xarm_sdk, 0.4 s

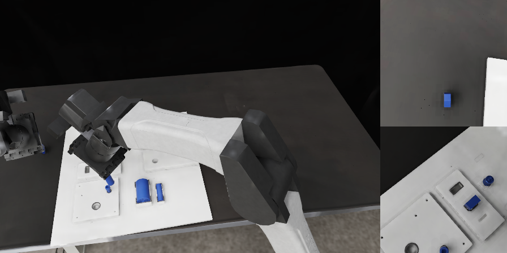R 309 142 115, 35 41 -84, 78 -63 1, 13. L 429 345 84, 69 15 -71, 21 -98 0, 34. Camera -117 0 707, 68 -9 -73, -14 -99 -1
right.set_servo_cartesian([309.0, 142.2, 115.4, 179.0, -32.7, 51.8])
right.set_gripper_position(148)
left.set_servo_cartesian([429.2, 345.1, 84.1, 180.0, -44.9, 11.9])
left.set_gripper_position(391)

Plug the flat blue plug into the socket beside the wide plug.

right.set_servo_cartesian([292.6, 186.5, 99.0, 180.5, -33.9, 55.8])
right.set_gripper_position(0)
left.set_servo_cartesian([429.3, 345.1, 84.1, 180.0, -44.9, 11.9])
left.set_gripper_position(390)
